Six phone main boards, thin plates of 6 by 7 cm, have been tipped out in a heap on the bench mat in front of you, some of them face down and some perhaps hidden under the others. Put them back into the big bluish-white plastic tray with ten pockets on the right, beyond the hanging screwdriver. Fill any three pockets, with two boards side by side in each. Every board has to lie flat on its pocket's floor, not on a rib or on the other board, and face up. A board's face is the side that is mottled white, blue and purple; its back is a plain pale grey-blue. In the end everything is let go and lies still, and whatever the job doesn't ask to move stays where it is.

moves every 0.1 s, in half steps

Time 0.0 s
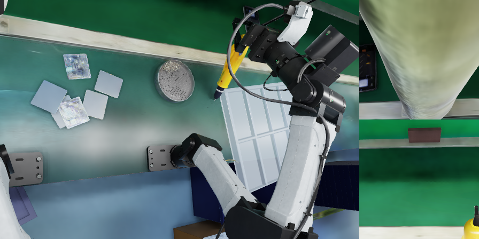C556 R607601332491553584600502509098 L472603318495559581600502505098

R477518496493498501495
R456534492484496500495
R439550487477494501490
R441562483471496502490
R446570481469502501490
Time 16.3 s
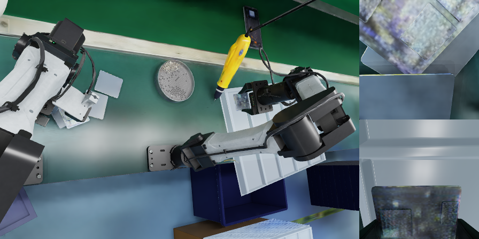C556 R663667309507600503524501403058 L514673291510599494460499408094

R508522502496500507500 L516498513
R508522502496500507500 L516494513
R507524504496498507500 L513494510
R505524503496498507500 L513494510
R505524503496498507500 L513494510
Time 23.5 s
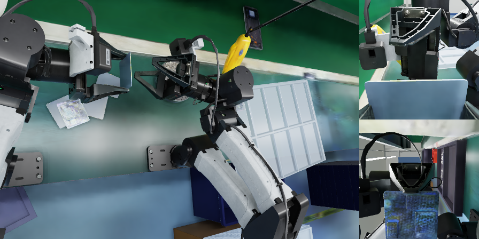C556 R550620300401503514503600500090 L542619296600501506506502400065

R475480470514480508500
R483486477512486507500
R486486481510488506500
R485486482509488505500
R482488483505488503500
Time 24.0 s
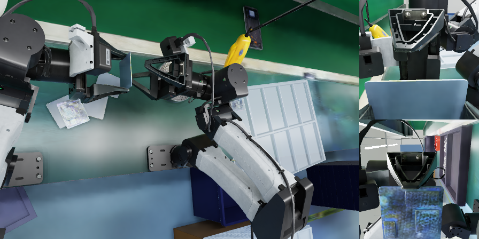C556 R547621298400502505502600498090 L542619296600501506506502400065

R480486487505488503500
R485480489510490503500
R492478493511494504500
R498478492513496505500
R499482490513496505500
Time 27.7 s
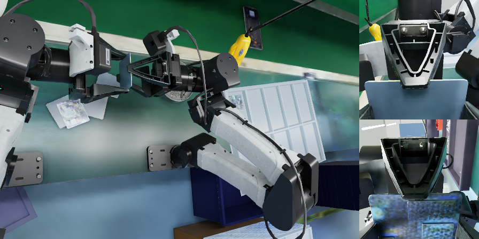C556 R540619295400502491502600497057 L542619296600502506506502400065

R500502500498500499495
R500502500498500499495 L500500500502500501514
R500502500498500499505 L499500502502500501514
L500500500500500500509
hold
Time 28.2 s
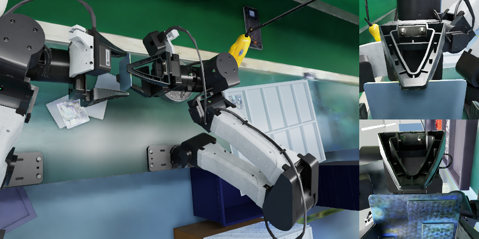C556 R540620295400502491502600496057 L542619296600502506506502400078

hold
hold
R516500504504508500500
R533500507508516502500
R547514519501528494500
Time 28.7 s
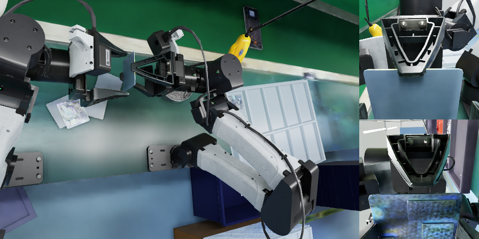C556 R542618296400501496501600499057 L542619296600502506506502400078

R555540528491536483500
R555566533476538473500
R554580535467538468500
R557580529464538466500
R562574525467538465500
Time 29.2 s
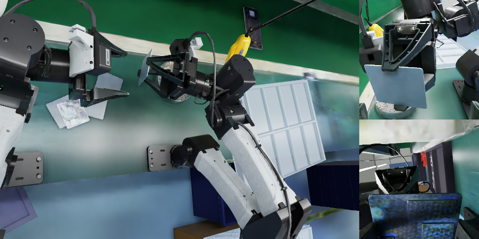C556 R553624303403516520513598487057 L542619296600502506506502400078

R566570516469536462500 L510516510490490506510
R570570509470534460500 L519534520478480511510
R574568502471532458500 L522546526469474519506
R576568494472532459500 L522552531468470525500
R581564490471530457500 L516552532467468530500
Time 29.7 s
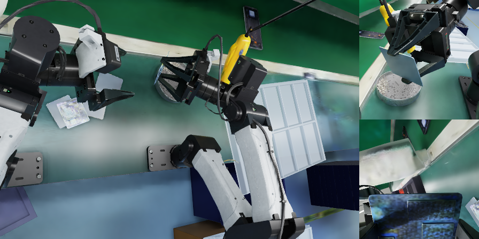C556 R567633308417540539529590467057 L545625299598511516518488402088

R583560487471528457500 L513552530467468534500
R587554484473526458500 L508552527468468537500
R589554481472524459500 L505550524468468537500
R589552476470522463500 L502550522468470537500
R588548473472520464500 L499550518467470539500
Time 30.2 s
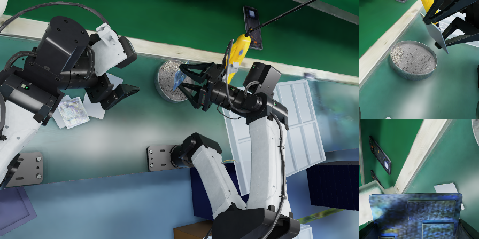C556 R585640310440564548539576448057 L548633303589535528538476411088

R586542473473516467500 L497550517464470540500
R586538470473516467500 L497548514464470540500
R584534469474514469500 L495548513465470538500
R585532467474514472500 L492546510467470539500
R585530467473512474500 L492544507467470539500
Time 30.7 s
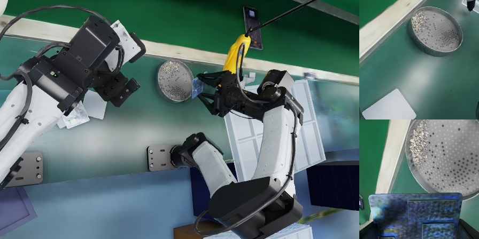C556 R604646308461580545542559431057 L549642305574560531557469424088

R583528466474512476500 L491542504469470540500
R583526466474510476500 L491540504469468540500
R582524463476510477500 L487542502469468540500
R582524463475510479500 L487540499469468540500
R582524463476510482500 L485540498469468540500
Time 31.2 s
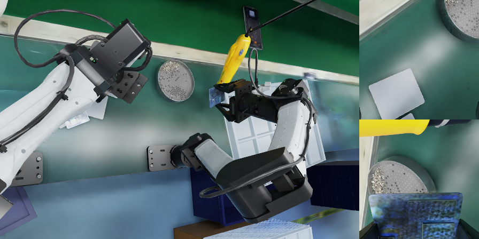C556 R622649304479590537541543420057 L550649307552581528576471441088

R581524465476510482500 L485538494470468538500
R585524467478508481500 L483538493470468538500
R586522468479508479500 L483538490469468540500
R588522469479510479500 L481538489469468540500
R588520469479510479500 L480540487469470540500
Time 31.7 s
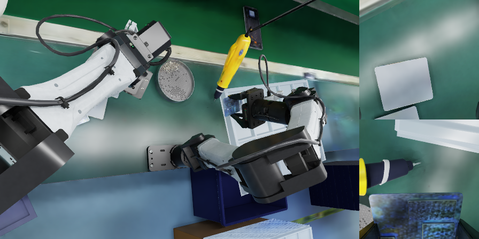C556 R640653299493596527538528412057 L550656307530594519590480461088

R588520469479512479500 L477544483469472540500
R589520467480514478500 L477530483478480531500
R589520467480514478500 L477516483486488522500
R563516473485510485500 L480502482492494514500
R557514477484510487500 L486498488496498511500
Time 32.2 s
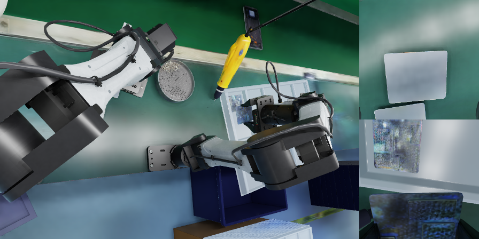C556 R655656295507598518532515407057 L548661306516598511595487473088

R554514477486510488500 L491496491497500510500
R554514477486510488500 L493496492498500508500
R539512478489508491500 L493498492497500505500
R533512482490508494500 L492504493
R528514483491508495500 L496504495
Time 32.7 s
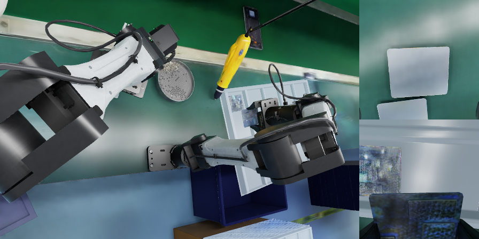C556 R664657294514598513529509405057 L548660305514598511596490473088

R526516482490508497500
R521516482490508497500
R520514484491506500500
R520514484492508498500
R520514484492508498500
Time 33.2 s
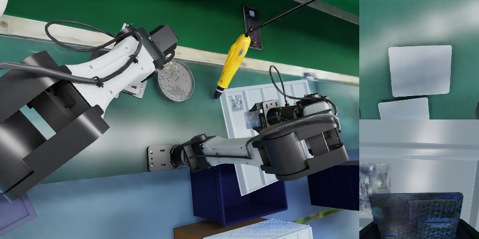C556 R668659293517598510528505404057 L547660305513599510596490473088

R516514484491508500500
R511512485493506501500
R505510487495506502500
R502508488496506503500
R501508487496506503500
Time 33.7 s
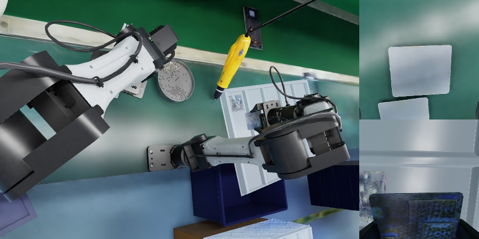C556 R670660292518598509527503404057 L547660305513599510596490473088

R500508488496504503500
R500508488496504503500
R499508490496504503500
R498506492
R496504495
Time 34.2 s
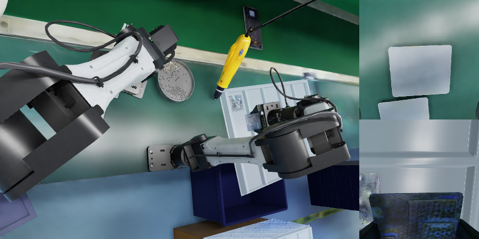C556 R670660291518598507525502403057 L547660305513599510596490473088

R495504497
R497504498
R497504498
R497504498
R497502498
R497502498
R497502498
R497502498
R496502500
R496502500
R496510500497500505500 L506520506494500506500
R496518500498500508500 L512542511489500512500
R496524500497500510500 L512560511485500515500
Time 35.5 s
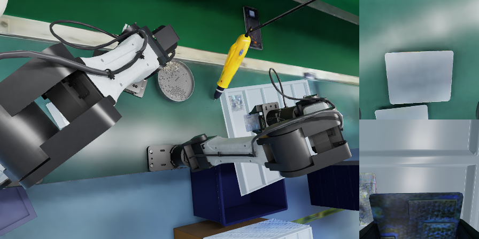C556 R670662291515599506524502403057 L549665306509599507596493474088

R497522501497500510500 L510562508485502515500
R500514500497500505500 L505536503491502509500
R500514500497500505500 L506522506495500504500
R502514501497500505500 L505516503496500503500
R502518501498500508500 L503514502
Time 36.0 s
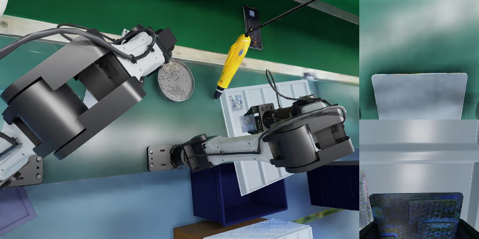C556 R669667290509600503524500403057 L549672307502600500596498474088

R503520502498500508500 L500514500496500503500
R505516503499500506500 L502508501
R508512507497500505500
R510506508
R511504509499500502500
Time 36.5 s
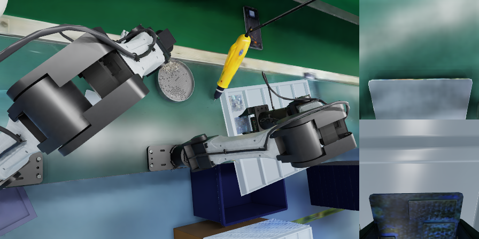C556 R668672289503600500524499403057 L549674307501600499597498474088

R511504509499498502500
R511508509499498502500
R510506508
R510504508500498500500
R511498509 L500500500500500500495
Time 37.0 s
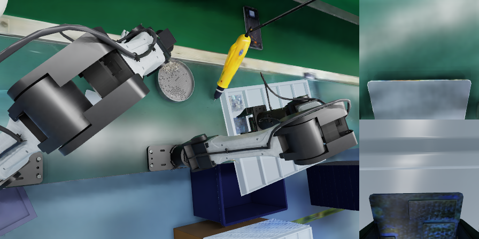C556 R668674289499600498524498403057 L550674307502600499597498474087

R511496509 L500500500500500500495
R511494509 L500500500500500500490
R511494509 L498500499500500500490
R511494509 L498500499500500500490
R510494508 L498500499500500500490
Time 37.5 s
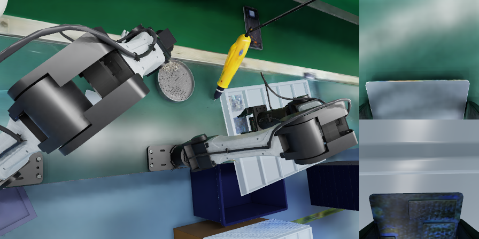C556 R668674290500600498524498403057 L550674307502600499596498474071

R507496504 L498500499500500500490
R503498502 L498500499500502500490
L498500499500500500490
L498500499500500500495
L498500499500500500495
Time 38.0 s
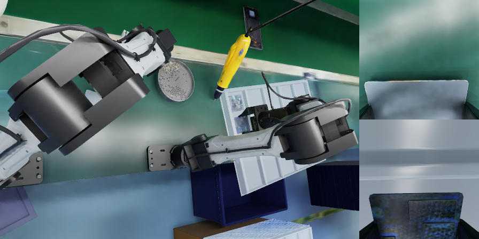C556 R669673290501600499524499403057 L550674307502600499596498474065

L498500499500500500495
L498500499500500500505
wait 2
R500500500500500500514 L501488503504500497500
R500500500500500500509 L504476505506500494500
R500500500500500500505 L507454508510502490500
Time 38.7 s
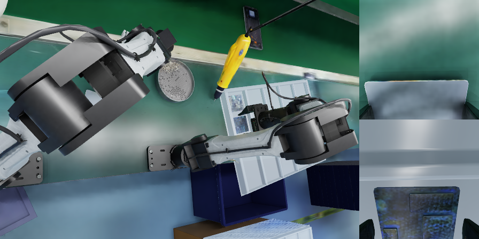C556 R669673290501600499524499403067 L550673307502600499596498474065

L510432510516502484500
R503484502503500495500 L508414507521508479500
R507468504506500490500 L502410501522510478500
R501442507511500484500 L494414494520514477500
R496416511514498478500 L490420492520516477500
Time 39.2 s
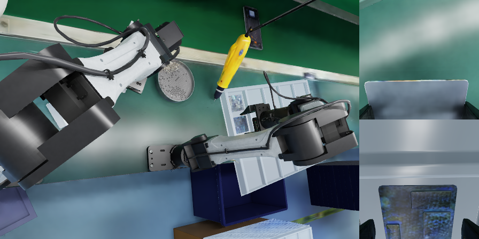C556 R670670291505600501524500403067 L550659307515598511594489469065

R475406511517496482500 L488422489520520477500
R455412511517494491500 L489420491524520474500
R436424512516492500500 L490422492525522471500
R424432513516490504500 L492424493528522470500
R417434513518490505524 L497432496529524468500
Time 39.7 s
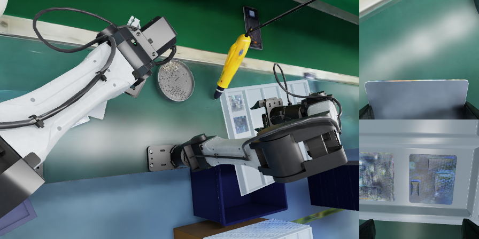C556 R664653292514598511528506404072 L546646304531592522588481456065

R415436512518490505524 L501438498530524466500
R411442512519490506513 L507448504528526465500
R406450512520488509500 L512452507529528464500
R402456512520488513500 L518456512530528462500
R396464513521488516500 L523458515531530460500
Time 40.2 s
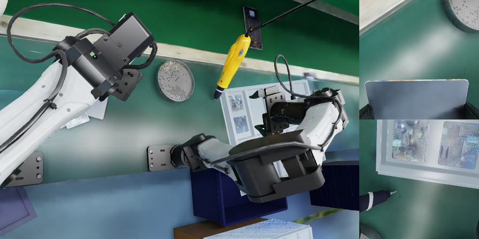C556 R650641295513597523536517408090 L544640303550582528577473442065

R393472516521486521500 L526456515534530459500
R392478518521486523500 L528454516535530458500
R390486521521484528500 L527450513538532457500
R389494523521484532500 L525444512539532458500
R389498527521482537500 L524440506541532459500
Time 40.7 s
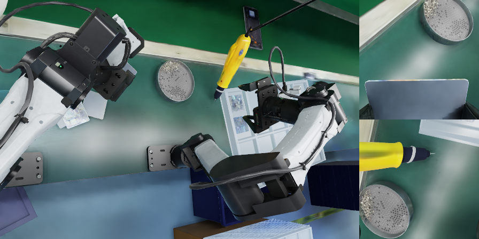C556 R632636299499594535544532416090 L545639304569567530562468429065

R389500530520482538500 L521438503544532458500
R390502533522482539500 L517436498544530458500
R392502534521482541500 L515434494546530459500
R394500530521484541500 L514430492546530459500
R396496531523484540500 L512430491547530460500
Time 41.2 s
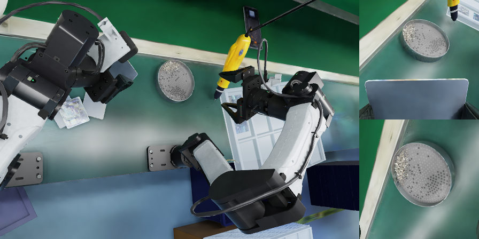C556 R613636305474587542547549427090 L545635303584546530546470416065

R396492527526484540500 L509430489547532460500
R396488527527484538500 L506430485547532460500
R397484525530482537500 L503428483549532461500
R399484521531482538500 L501428478548534463500
R401482518533480539500 L496424475550534464500
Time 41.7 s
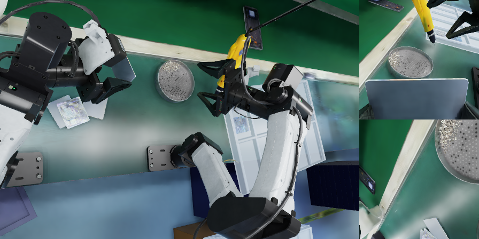C556 R594635308452573548545568442090 L544630302594523524529478407065

R402478516535480540500 L493426471551536466500
R404472513534476542500 L489432466551536471500
R406470512535474545500 L485436462549538474500
R412466510532472545500 L489446466540530481500
R414464507532470545500 L495458472532522488500
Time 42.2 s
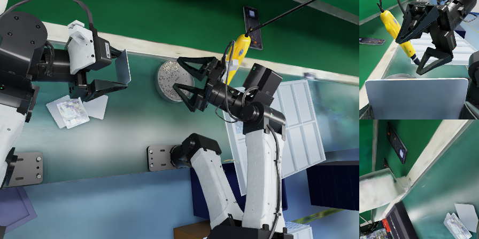C556 R576633308430552549536585463090 L541623299599505512512495401065

R418460503532468545500 L501468478522514494500
R421456497533466544500 L499478486515508497500
R427450491533464544500 L499484490511506497500
R430446486536462543500 L499484493511504497500
R434442479538460539500 L498486495508502498500
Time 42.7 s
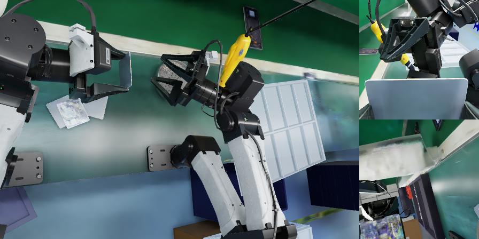C556 R562630306411527537520596480090 L542620297600502507507501400066

R438438472541460537500 L499492497
R444434464542458535500
R453438458542462532500
R465444460536470525500
R469450462530472519500
